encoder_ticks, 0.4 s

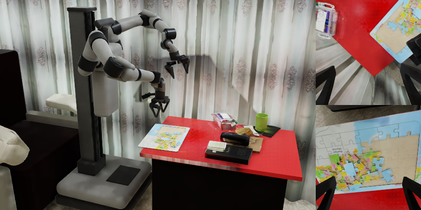R joints -64 36 -82 -113 -33 -11 -74, 320 6 138, -1 -2 -100, 10 99 -2, 89. L joints -103 51 -86 -108 100 62 12, 398 137 341, 31 -2 -95, -67 -71 -21, 89. Camera 914 -1656 830, -32 88 -34, 94 34 0
1323,2454,1119,761,1674,1923,1212,89,880,2630,1069,820,3191,2759,2183,89

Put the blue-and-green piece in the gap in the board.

1333,2435,1121,788,1667,1921,1219,49,880,2630,1069,820,3191,2759,2183,89
